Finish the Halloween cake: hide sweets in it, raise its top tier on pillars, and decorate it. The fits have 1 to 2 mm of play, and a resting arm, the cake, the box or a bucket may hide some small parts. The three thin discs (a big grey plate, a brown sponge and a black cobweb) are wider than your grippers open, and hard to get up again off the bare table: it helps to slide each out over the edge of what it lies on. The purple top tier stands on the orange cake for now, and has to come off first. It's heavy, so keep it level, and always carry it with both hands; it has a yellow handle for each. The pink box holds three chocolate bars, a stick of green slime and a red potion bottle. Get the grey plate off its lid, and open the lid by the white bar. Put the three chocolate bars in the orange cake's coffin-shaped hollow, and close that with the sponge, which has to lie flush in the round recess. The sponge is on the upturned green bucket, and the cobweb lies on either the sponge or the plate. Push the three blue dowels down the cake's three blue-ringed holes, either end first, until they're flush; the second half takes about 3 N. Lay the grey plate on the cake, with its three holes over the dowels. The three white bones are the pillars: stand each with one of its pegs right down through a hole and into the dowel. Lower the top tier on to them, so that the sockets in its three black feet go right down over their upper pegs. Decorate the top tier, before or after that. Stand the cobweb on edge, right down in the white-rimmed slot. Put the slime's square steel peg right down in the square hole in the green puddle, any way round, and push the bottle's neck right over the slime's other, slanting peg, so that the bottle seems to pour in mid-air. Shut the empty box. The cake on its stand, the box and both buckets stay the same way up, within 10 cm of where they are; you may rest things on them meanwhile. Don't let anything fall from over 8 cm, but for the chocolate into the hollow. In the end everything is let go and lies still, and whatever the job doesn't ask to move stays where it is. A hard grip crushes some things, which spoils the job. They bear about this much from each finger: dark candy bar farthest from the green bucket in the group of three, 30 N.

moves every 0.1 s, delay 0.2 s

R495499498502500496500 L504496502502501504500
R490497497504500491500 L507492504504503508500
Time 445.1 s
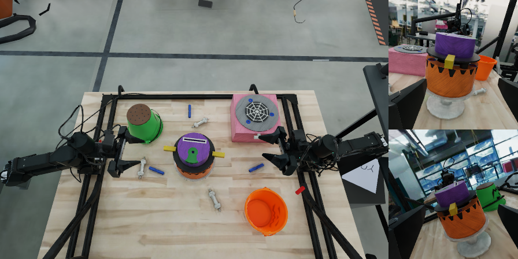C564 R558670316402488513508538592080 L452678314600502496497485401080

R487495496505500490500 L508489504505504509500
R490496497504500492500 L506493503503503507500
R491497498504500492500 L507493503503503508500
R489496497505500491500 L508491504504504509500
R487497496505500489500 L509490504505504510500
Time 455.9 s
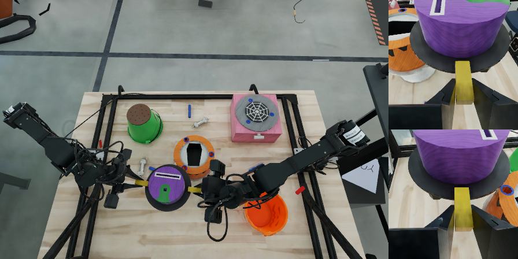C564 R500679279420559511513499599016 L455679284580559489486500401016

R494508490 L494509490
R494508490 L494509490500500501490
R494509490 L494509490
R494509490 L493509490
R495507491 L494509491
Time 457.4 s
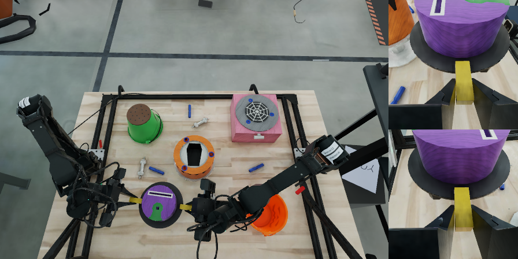C564 R493694268420559511514499599016 L448694272580559489486500401016

R498514496 L498514495
R498514496 L497515495
R498514496 L497514495
R498512496 L498513496
R499512496 L498513496
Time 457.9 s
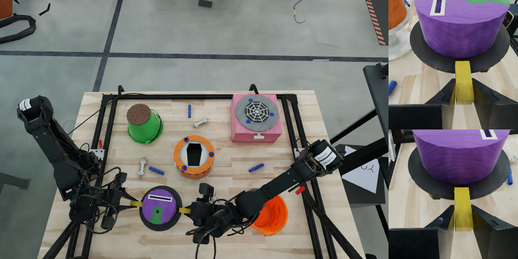C564 R492702266420559511514499599016 L447701270580559489486500401016

R499514497 L498514496
R499514497 L498515497
R499514497 L498515497
R500514497 L498515497
R499513497 L499515497
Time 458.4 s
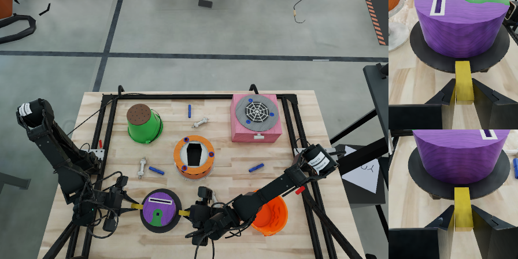C564 R491708264420559511514499599016 L446708269580559488486500401016

R499513496 L499514497
R500511497 L499512497
R499510497 L498511497
R500510497 L498511498500500501490
R500508498 L499510498
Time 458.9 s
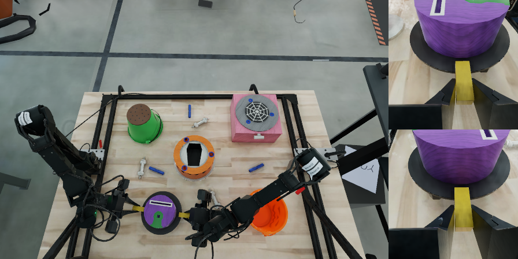C564 R491715263420559511514499599016 L445714268580558489486500401016

R500508498 L499509498
R499507498 L499508498
R500506498 L499507499
R500504499 L499507499
R500506499 L499506499
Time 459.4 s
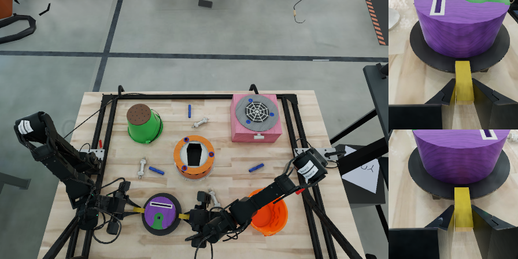C564 R490719262420559511514499599016 L445718267580559489486500401016

R500505498 L499505499
R500504498 L498505499
R500503499 L499505499
R501504499 L499505500
R500504499 L499504500
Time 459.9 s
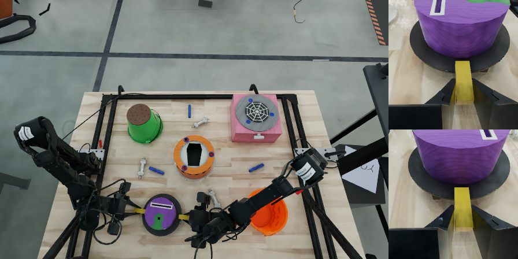C564 R490721262420559511514499599016 L445721266580559489486500401016

R500504500 L499505500
R501504499 L499505500
R501503500 L499505500
R501504499 L499505500
R501506500 L500505500
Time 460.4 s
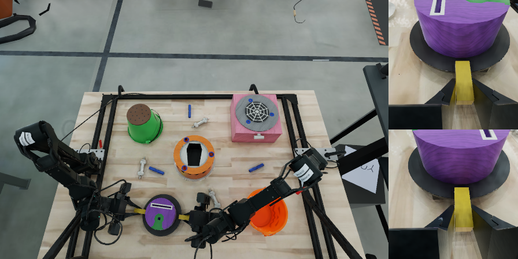C564 R490723262420559511514499599016 L445723266580559489486500401016

R501504499 L500505500
R501502500 L499503501
hold
hold
L499502501
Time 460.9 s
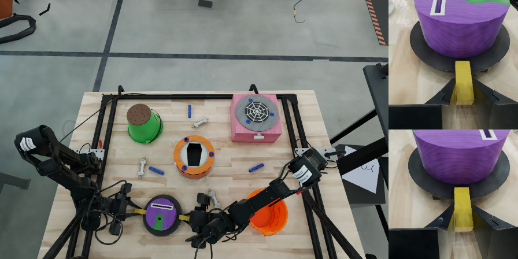C564 R490724262420559511514499599016 L445724266580558488486500401016

L499502501
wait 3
R500501500500501500525 L500500500501500500525
R500501499500501500525 L500500500501500500525
R500500500500500500521 L500500500500500500520
L501497498
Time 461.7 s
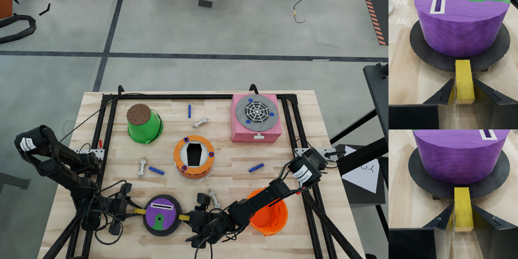C564 R490724261420559512514499599036 L444725267579560489485501401036

L500499500
hold
hold
R504496500 L499495500499499500500
R508491501500499498500 L497492502498498500500
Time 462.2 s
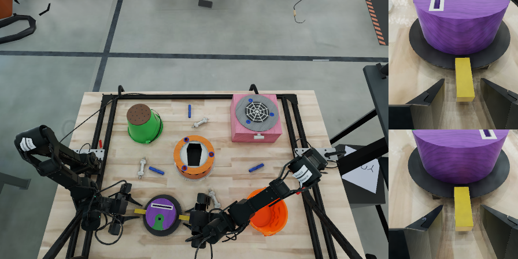C564 R490724262420559511514500599039 L444725266580559488485501401039

R509488501500499497500 L495490502498497501500
R510489501500499497500 L495490502499497501500
R510489501500499498500 L495490502499497501500
R510490501500498498500 L495490502498497500500
R509491501500498498500 L495491502498497501500
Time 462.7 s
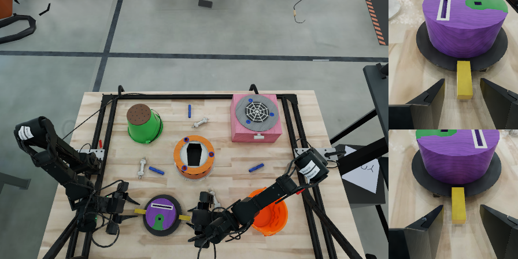C564 R494719262422561511512499599039 L442720267580560491490498401039

R509491503500498497500 L497494503498497501500
R511492505501497495500 L499496503497496501500
R512493507501497494500 L500498503496495501500
R512494507500496494500 L500498503496494501500
R512494507500497495500 L500498504497495501500
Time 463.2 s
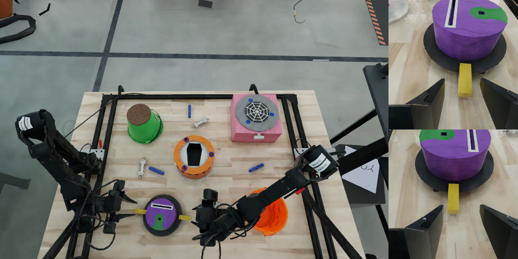C564 R499714264425566508508498600039 L441717268579560493496494400039

R512494507500497495500 L500498504497495501500
R509495505500497496500 L500499503498496501500
R509496505500497496500 L500498502498496501500
R511497508501497495500 L501498503497495501500
R512495508501497495500 L501498503497495501500
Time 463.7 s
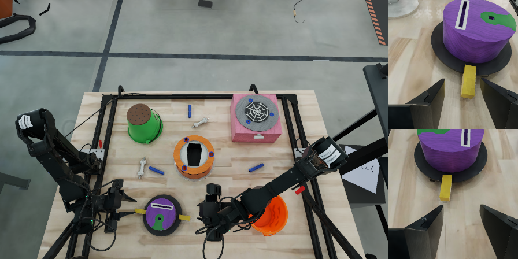C564 R504711267431572504503498600039 L441716270579561497504489401039

R511495509500497495500 L501498503497495501500
R512496508500497495500 L500498503497496501500
R512496509500497495500 L500498504497495501500
R511495509501497496500 L501499503497495501500
R508497506500498497500 L501499502498497500500
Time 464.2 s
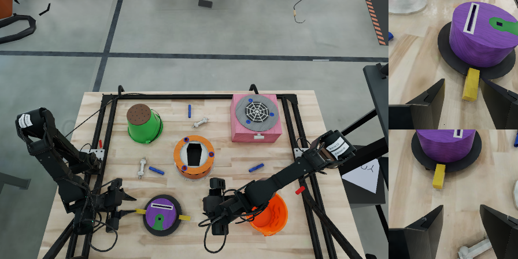C564 R510708271437578501498497600039 L441715271578562500513484402039

R508498506500498497500 L500499502498497500500
R510498507500498496500 L500500503498496501500
R512498510500498495500 L501499504498496501500
R512498509500497495500 L501499504497496501500
R512497510500497496500 L501499503497496501500
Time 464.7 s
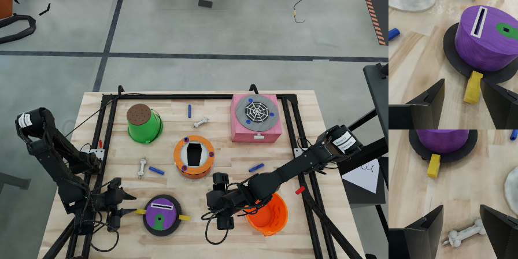C564 R514707275442582499494497600039 L442715273578563504520480404039

R512497509501497496500 L501499503497495501500
R511497509500497496500 L501499503497495501500
R510498507500498496500 L500500502498496501500
R510498508500498496500 L500500503498497501500
R511499508500497496500 L501500503498496501500
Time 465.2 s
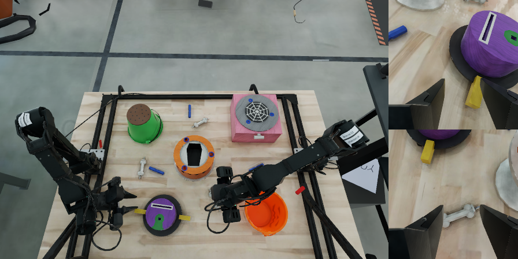C564 R520705280448585497489497599039 L442714274577564507528476407039

R511499510500497496500 L501499504497496501500
R512499509500497496500 L501499503497496501500
R513499509501498495500 L501499503497496501500
R512499509500497496500 L501499503497495501500
R512499510500497496500 L501499503497495501500
